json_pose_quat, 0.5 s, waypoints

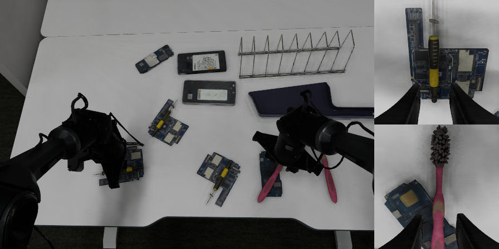R 267 -155 45, 1 -3 -100, -53 -84 2, 31. L 256 244 61, -1 0 -100, 99 16 -1, 28. Camera -4 4 858, 41 9 -91, 4 -100 -8
{"right": {"position": [0.267, -0.155, 0.045], "rotation": [0.012, 0.960, -0.278, 0.008], "gripper": 0.031}, "left": {"position": [0.256, 0.244, 0.061], "rotation": [0.005, -0.648, -0.762, 0.005], "gripper": 0.028}}

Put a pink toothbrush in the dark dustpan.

{"right": {"position": [0.269, -0.155, 0.021], "rotation": [0.010, 0.960, -0.279, 0.010], "gripper": 0.032}}
